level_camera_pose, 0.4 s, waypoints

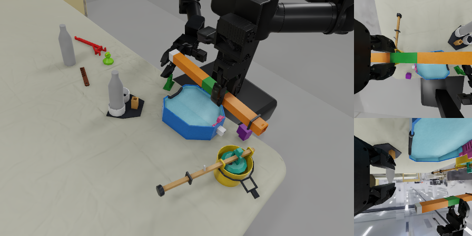R 24 682 931, -47 10 -88, -9 -99 -6, 47. L 225 540 619, 15 99 4, 77 -14 62, 33. Camera 865, 9 72 69, 99 -13 0
R506670483453510412491401494047 L556635405515599504577486562033

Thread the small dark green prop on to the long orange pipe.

R506670483453510412491401494048 L567639404513599501579489561000
